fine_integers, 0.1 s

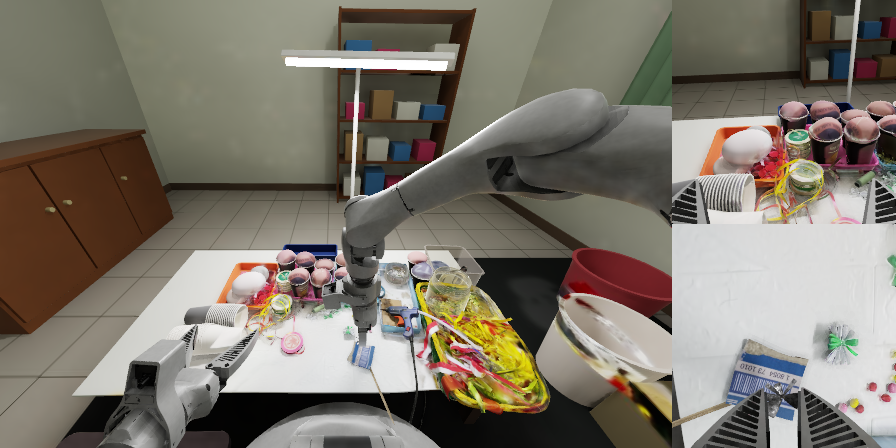R 436 -51 66, 3 -7 -100, 100 -3 3, 23. L 339 257 226, 93 -2 -36, -3 -100 -3, 119. Base. Camera 34 25 673, 86 0 -50, 0 -100 1
43628,-5113,6613,22077,21318,-474,2267,33902,25714,22592,-25825,641,-17732,11894,0,0,0

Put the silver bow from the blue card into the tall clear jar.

44818,-7795,8789,23224,20064,-175,1293,33902,25713,22609,-25836,639,-17717,11894,-9,-25,0
